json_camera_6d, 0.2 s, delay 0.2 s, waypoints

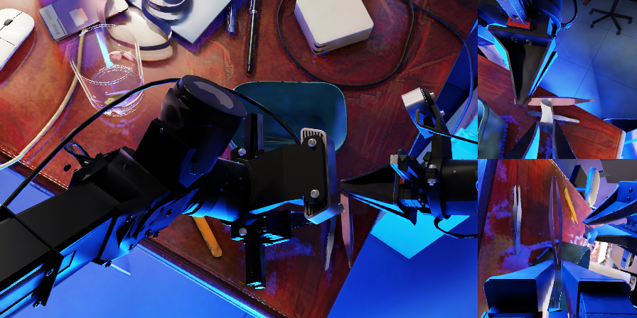R 121 32 659, -86 2 51, -49 -35 -80, 6. L 75 52 626, 81 20 55, 0 94 -35, 12. Camera 689, 4 -36 -93
{"right": {"position": [0.121, 0.032, 0.659], "rotation": [-0.158, 0.938, -0.310, -0.487, -0.347, -0.801], "gripper": 0.006}, "left": {"position": [0.075, 0.052, 0.626], "rotation": [0.590, -0.285, -0.755, 0.003, 0.937, -0.350], "gripper": 0.012}}

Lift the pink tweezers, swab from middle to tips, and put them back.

{"right": {"position": [0.118, 0.027, 0.651], "rotation": [-0.136, 0.949, -0.285, -0.432, -0.315, -0.845], "gripper": 0.000}, "left": {"position": [0.077, 0.052, 0.633], "rotation": [0.609, -0.297, -0.736, 0.017, 0.932, -0.362], "gripper": 0.008}}
